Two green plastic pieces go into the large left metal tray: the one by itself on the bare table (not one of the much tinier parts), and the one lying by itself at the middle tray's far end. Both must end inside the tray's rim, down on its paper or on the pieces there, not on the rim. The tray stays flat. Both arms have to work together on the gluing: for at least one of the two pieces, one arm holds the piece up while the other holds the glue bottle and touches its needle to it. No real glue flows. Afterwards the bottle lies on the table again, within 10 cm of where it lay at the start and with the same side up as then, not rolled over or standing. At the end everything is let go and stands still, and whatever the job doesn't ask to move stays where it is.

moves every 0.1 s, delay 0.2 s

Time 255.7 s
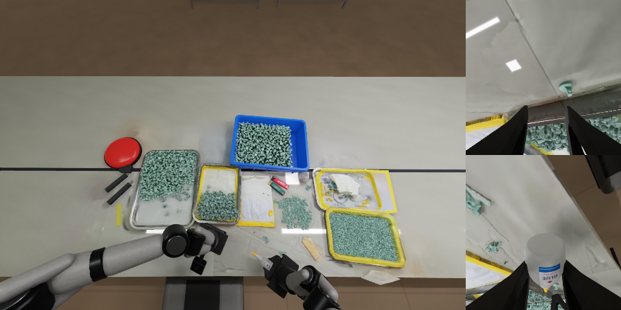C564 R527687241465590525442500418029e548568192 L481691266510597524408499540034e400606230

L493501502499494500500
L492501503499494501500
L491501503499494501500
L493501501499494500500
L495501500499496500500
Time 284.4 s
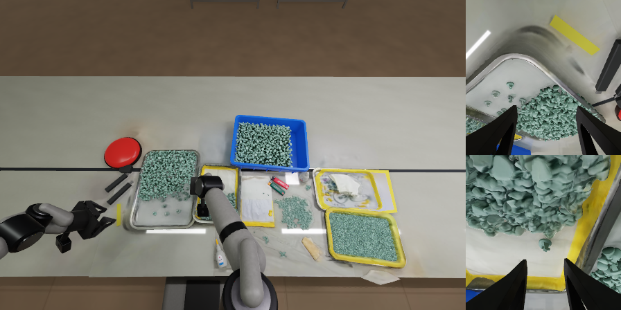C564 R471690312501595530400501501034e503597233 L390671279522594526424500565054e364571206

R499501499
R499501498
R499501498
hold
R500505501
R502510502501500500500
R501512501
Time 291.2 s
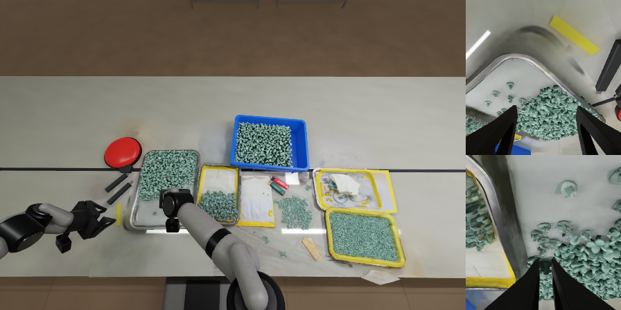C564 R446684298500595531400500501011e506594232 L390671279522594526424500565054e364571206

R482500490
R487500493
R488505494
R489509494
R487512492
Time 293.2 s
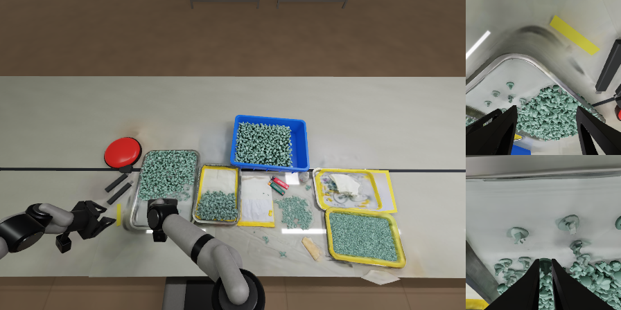C564 R436692292501595531400500501011e500601232 L390671279522594526424500565054e364571206

R496507499
R496507499
R496506499
R496504499
R496503499
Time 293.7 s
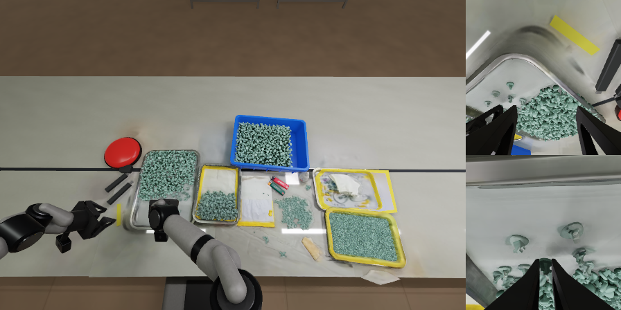C564 R436694292501595531400500501011e499602232 L390671279522594526424500565054e364571206

R497502499
R497502499
R497502499
R497502499
R497501499
hold
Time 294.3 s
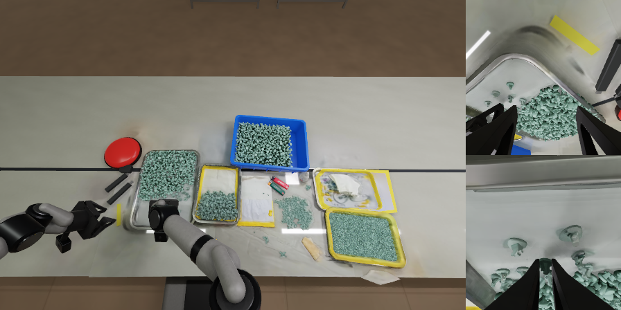C564 R435695292500595531400500501011e498602232 L390671279522594526424500565054e364571206

hold
hold
hold
R500500500500500500514
R500500500500500500514
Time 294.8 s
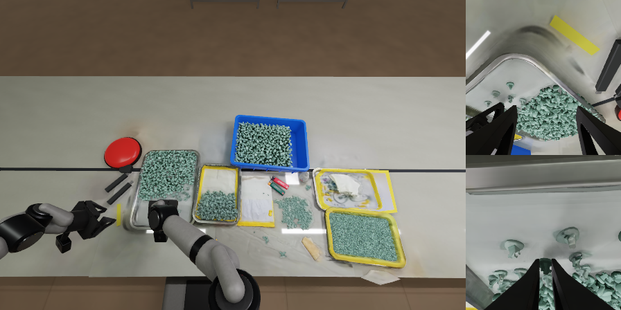C564 R435695292500595531400500501011e498603232 L390671279522594526424500565054e364571206

R500500500500500500510
hold
hold
hold
hold
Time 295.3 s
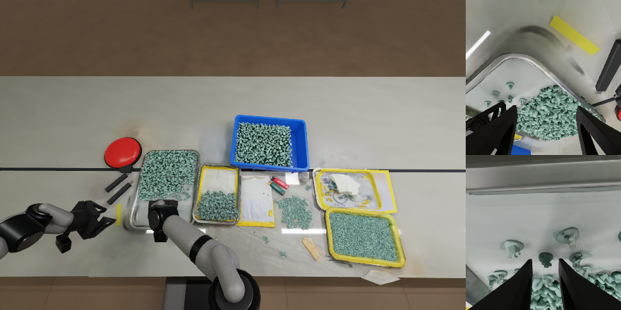C564 R435695291500595531400500501024e499601232 L390671279522594526424500565054e364571206

R500490500
R500480500
R501469498500500500531
R505465498501500499531
R506468497501501499519
R506472496
R506484498
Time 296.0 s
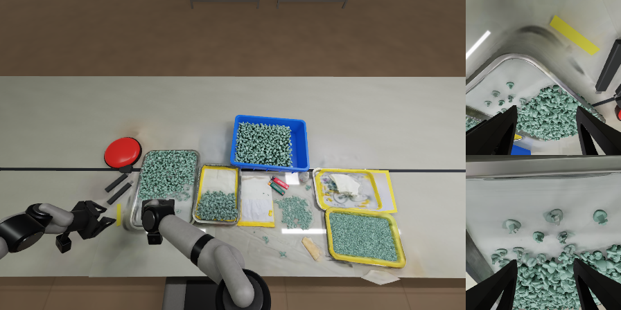C564 R433683289498595531400498499054e502597232 L390671279522594526424500565054e364571206

R506494501
R505499501
R504500500
R504500500
R503499500
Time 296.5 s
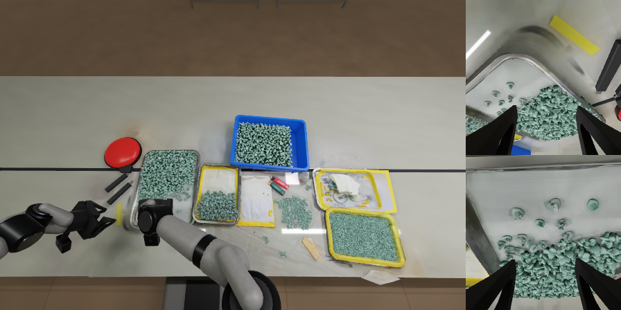C564 R434679289499595531400499500055e505593232 L390671279522594526424500565054e364571206

hold
hold
hold
hold
hold
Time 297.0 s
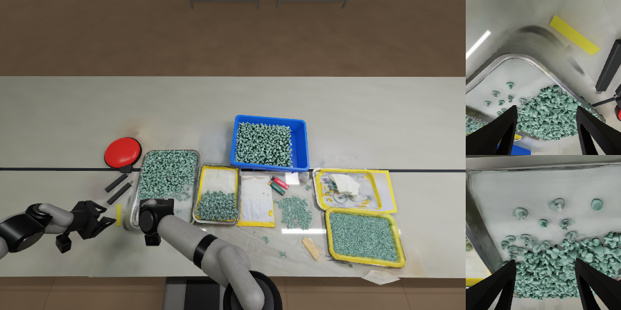C564 R434679289499595531400499500055e505593232 L390671279522594526424500565054e364571206

hold
hold
hold
hold
hold
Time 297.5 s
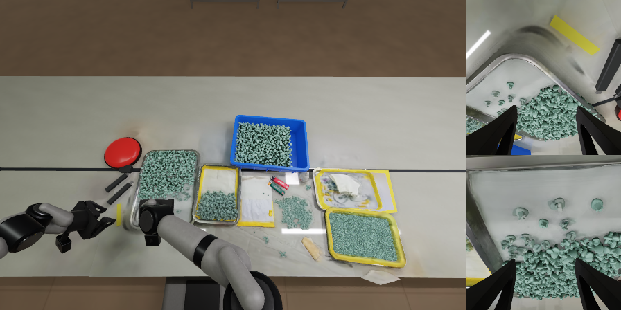C564 R434679289500595531400499500055e505593232 L390671279522594526424500565054e364571206

hold
hold
hold
hold
hold
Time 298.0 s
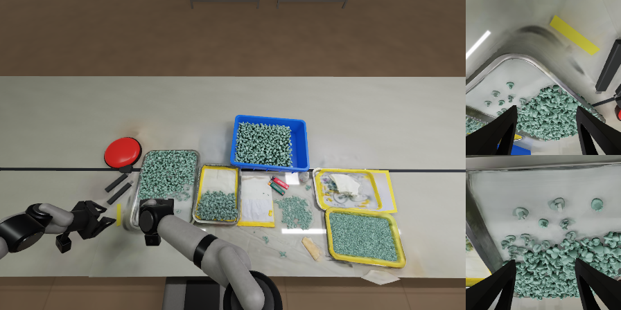C564 R434679289500595531400499500055e505593232 L390671279522594526424500565054e364571206

done
